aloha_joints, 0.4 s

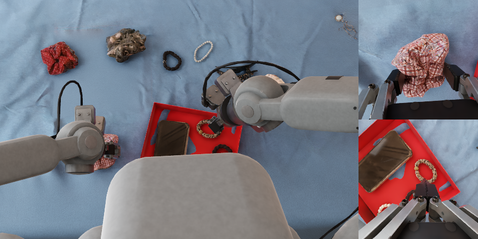R joints 21 48 -91 105 108 -33 29, 424 -91 91, 19 19 -96, 64 -77 -2, 0. L joints 3 -39 74 -105 -120 14 -53, 382 196 19, 21 -1 -98, -3 -100 0, 58. Camera -36 14 1327, 36 -1 -93, -4 -100 0
[0.055, -0.682, 1.297, -1.834, -2.095, 0.250, -0.917, 0.57, 0.371, 0.832, -1.584, 1.830, 1.889, -0.569, 0.498, 0.00]

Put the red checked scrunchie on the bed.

[0.059, -0.686, 1.299, -1.827, -2.092, 0.248, -0.915, 0.17, 0.407, 0.845, -1.627, 1.826, 1.897, -0.555, 0.490, 0.00]
